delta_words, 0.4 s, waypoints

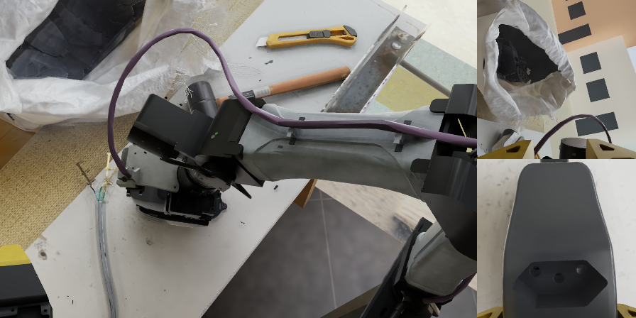R -81 700 231, -32 94 7, 7 -5 100, 52. L -214 480 88, -21 11 97, 30 -94 17, 27. Camera 751, 0 93 37, 100 0 0

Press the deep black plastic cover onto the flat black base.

R right 7 down 15 near 5 tipnear 2 ccw 1 tipright 2 close 40 L tipaway 0 open 1
